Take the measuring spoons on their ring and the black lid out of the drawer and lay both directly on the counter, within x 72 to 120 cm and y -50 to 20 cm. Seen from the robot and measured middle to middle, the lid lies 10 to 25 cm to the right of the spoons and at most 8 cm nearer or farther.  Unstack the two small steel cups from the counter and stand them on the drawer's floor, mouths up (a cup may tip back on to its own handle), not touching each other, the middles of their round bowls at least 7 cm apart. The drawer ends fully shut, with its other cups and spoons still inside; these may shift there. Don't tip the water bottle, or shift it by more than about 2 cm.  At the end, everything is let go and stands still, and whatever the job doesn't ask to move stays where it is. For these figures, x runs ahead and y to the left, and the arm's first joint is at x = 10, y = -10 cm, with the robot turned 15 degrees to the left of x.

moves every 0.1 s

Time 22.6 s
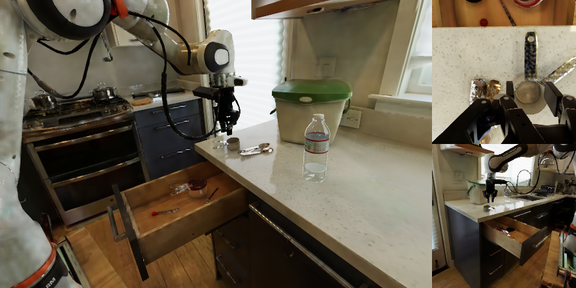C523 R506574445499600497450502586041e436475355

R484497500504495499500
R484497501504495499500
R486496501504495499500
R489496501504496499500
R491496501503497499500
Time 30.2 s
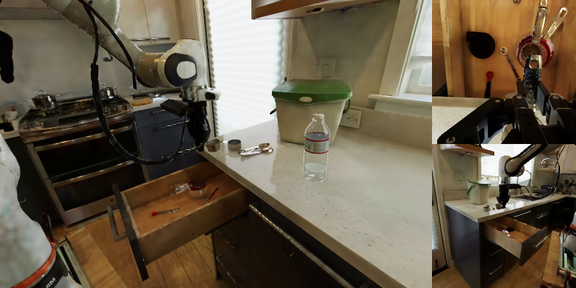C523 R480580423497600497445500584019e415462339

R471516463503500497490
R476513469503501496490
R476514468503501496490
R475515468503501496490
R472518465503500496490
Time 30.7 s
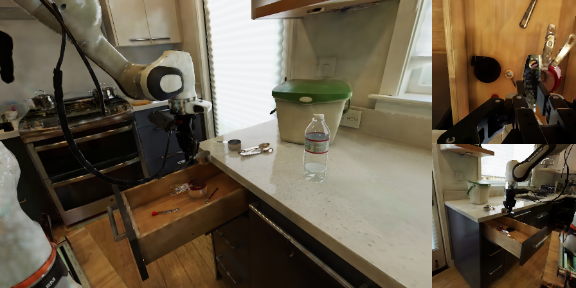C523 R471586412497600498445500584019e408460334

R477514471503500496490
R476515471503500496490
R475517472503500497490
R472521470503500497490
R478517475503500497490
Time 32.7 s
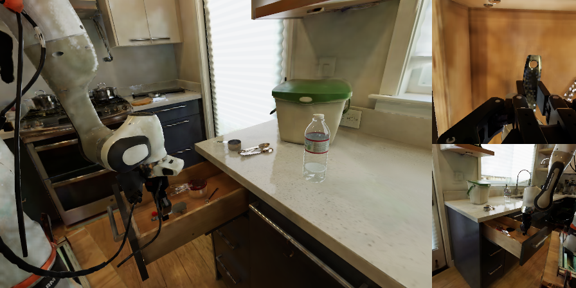C523 R449622387499600498445501583019e413462339

R498512500
R499511500
R500511500
R501508500
R501505501
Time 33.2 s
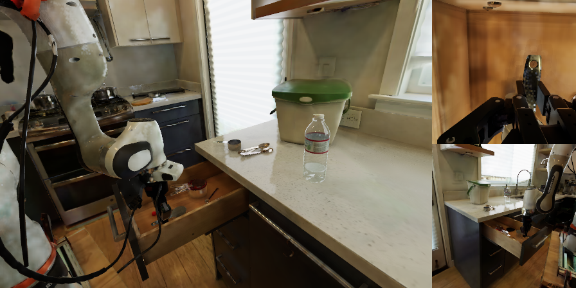C523 R448626386499600498445501583019e418463341

R500503502
R501501503502501499514
R501500503502501499514
R501500503502501499514
R500500502502501499513
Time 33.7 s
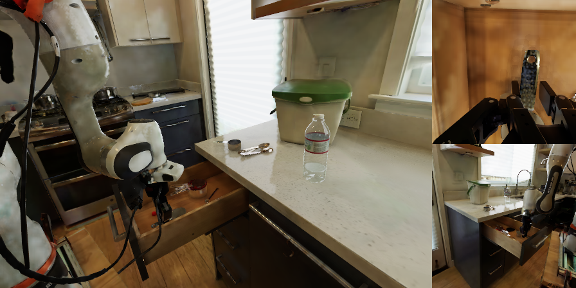C523 R449626387500600499445500584031e418464341

hold
R498501499
R498501498
R498500498
R498500499
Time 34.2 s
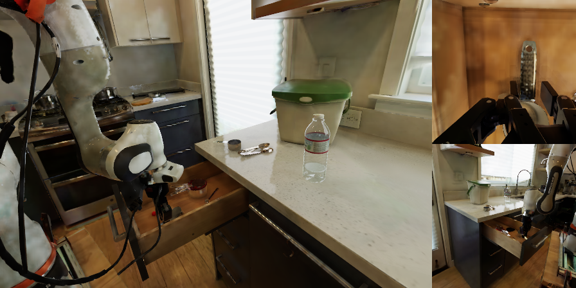C523 R449626387500600500446500584033e419464342

hold
hold
hold
hold
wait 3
R501485500500498500500
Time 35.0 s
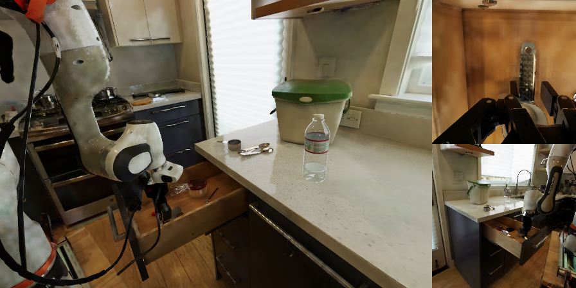C523 R448626387500600500446500584033e418464341

R502472500
R506466501499489499500
R511464500499480499500
R516468500498475499500
R519474503498473500500
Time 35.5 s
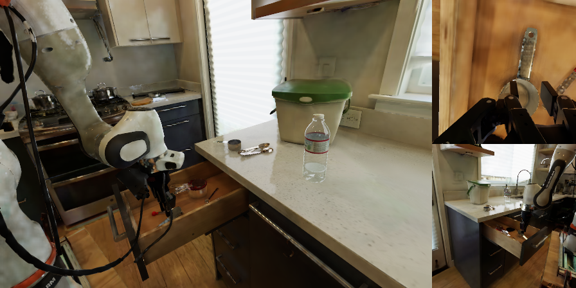C523 R452617389502600501432500573033e409461336

R521479506498472501500
R523483508499472502500
R524487510499471503540
R524489511498471503540
R523491513498471503540
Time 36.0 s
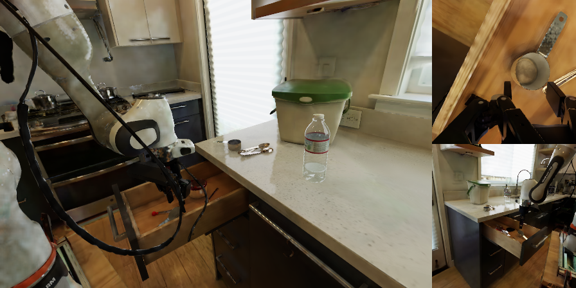C523 R461611392503600502411502546050e408460334

R523493514498471503540
R524496514498470503533
R525498514498470503524
R526500514498470503514
R527501514497470503500
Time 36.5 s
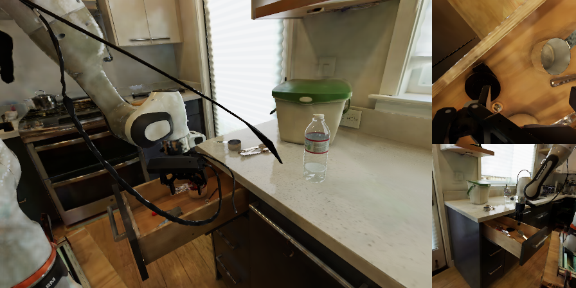C523 R470608396503600502401503512089e412461336

R528502514497470503500
R528503514497470503500
R529506513498470503500
R529508512498471503500
R527516511498471503500
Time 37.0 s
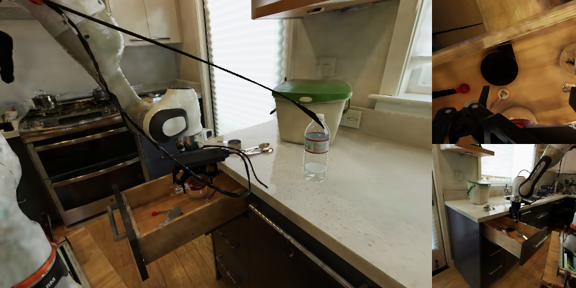C523 R479608401503600502403503476089e419463339

R525523510498471503500
R518531508498478503500
R513533507498487503500
R510532506499493502500
R508528506500495502500
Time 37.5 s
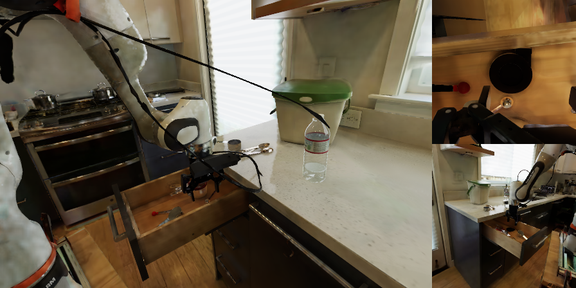C523 R484617402501600499409501458089e428468344

R507523506501497501500
R507518506501497501500
R507515506
R507513505
R506513505
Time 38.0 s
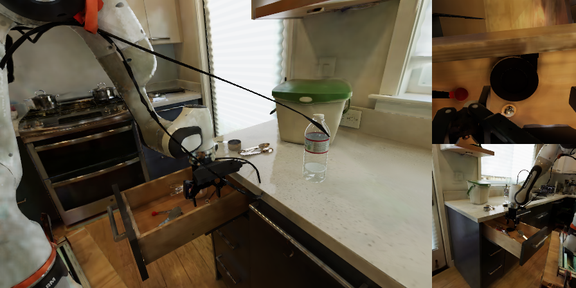C523 R484623402500600500410500457089e433470347

R506513505
R505511505
R505508505
R504506505
R504504505
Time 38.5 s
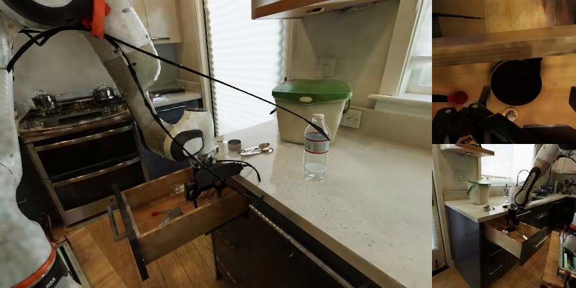C523 R485625403500600500410500456089e435472348

R504504505
R503503504
R502503503
R501502501
hold
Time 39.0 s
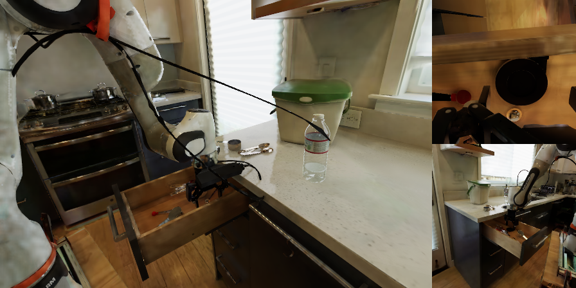C523 R486626404500600500411500455089e436473349

hold
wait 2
R501504499
R503508499
R503512499
R503515499
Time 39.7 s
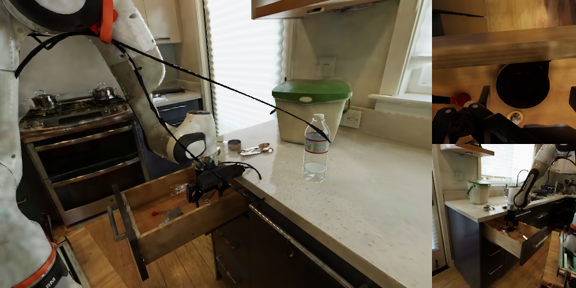C523 R486628403500600500411500455089e437474350

R503514500
R502512501
R502508501
R501504501
R501501501
